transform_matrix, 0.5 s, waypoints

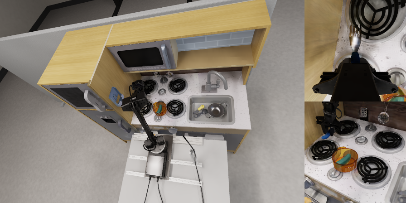R 312 151 126, 3 22 -98, 24 -95 -21, 19. Camera -198 -251 988, 45 32 -83, 16 -95 -28
matrix: 0.969 0.243 0.032 0.312 0.231 -0.948 0.220 0.151 0.084 -0.206 -0.975 0.126; gripper: 0.019

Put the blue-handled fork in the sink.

matrix: 0.920 0.390 -0.031 0.278 0.387 -0.898 0.208 -0.013 0.053 -0.203 -0.978 0.147; gripper: 0.000
